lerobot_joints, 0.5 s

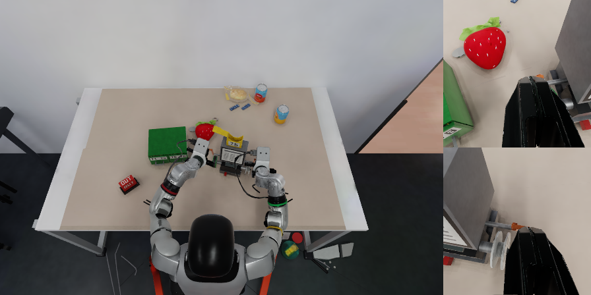R joints -57 -34 -1 3 87 77 -59, 408 -162 142, 78 0 -63, -1 -100 0, 0. L joints -68 30 -24 11 -64 60 25, 446 53 146, 81 -28 -51, -34 -94 -2, 0. Camera -108 -15 1107, 51 1 -86, 5 -100 2
{"right_j1.pos": -57.3, "right_j2.pos": -33.8, "right_j3.pos": -1.0, "right_j4.pos": 3.3, "right_j5.pos": 86.6, "right_j6.pos": 76.5, "right_j7.pos": -58.6, "right_grip.pos": 0, "left_j1.pos": -67.9, "left_j2.pos": 30.3, "left_j3.pos": -23.6, "left_j4.pos": 11.0, "left_j5.pos": -64.1, "left_j6.pos": 59.6, "left_j7.pos": 24.7, "left_grip.pos": 0}

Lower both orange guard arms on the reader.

{"right_j1.pos": -58.6, "right_j2.pos": -33.7, "right_j3.pos": 4.5, "right_j4.pos": 9.7, "right_j5.pos": 75.8, "right_j6.pos": 70.3, "right_j7.pos": -46.7, "right_grip.pos": 0, "left_j1.pos": -73.4, "left_j2.pos": 26.3, "left_j3.pos": -29.5, "left_j4.pos": 27.3, "left_j5.pos": -55.8, "left_j6.pos": 50.8, "left_j7.pos": 13.1, "left_grip.pos": 0}
